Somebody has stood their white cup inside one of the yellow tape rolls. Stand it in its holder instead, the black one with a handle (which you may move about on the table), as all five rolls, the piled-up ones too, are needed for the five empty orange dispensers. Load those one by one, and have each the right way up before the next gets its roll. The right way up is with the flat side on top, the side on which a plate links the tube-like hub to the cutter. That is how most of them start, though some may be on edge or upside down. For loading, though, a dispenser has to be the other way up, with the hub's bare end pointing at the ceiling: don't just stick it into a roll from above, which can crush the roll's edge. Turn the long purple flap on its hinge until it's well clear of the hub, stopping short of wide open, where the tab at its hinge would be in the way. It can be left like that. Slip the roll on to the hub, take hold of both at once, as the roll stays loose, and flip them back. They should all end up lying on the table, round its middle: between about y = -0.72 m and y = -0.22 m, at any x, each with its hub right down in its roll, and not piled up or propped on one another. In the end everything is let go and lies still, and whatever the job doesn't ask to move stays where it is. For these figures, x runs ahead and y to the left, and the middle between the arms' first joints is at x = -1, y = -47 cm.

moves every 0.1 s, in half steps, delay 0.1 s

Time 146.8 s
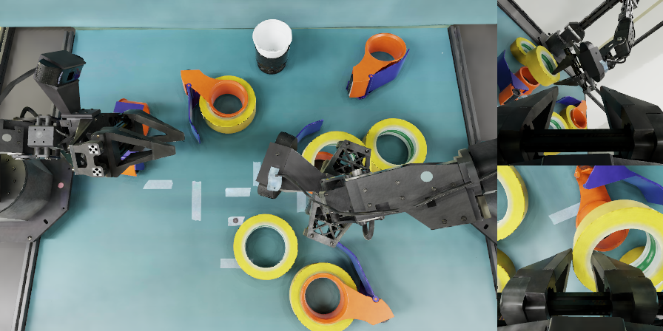C574 R526648278499597523538479590020 L470612290600500497498423437050

R488500496
R489502498
R491504499
R494502500
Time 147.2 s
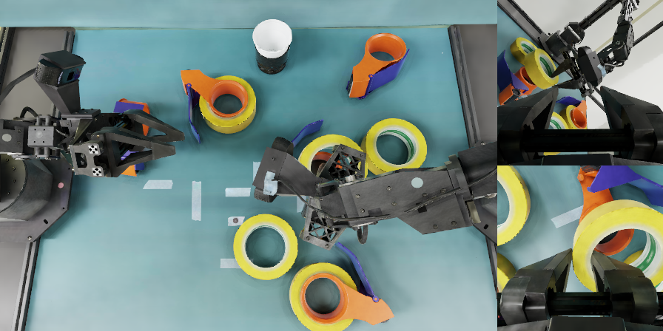C574 R525650278499597523538479590020 L470612290600500497498423437050

hold
R498496501
R500494500
R500494500
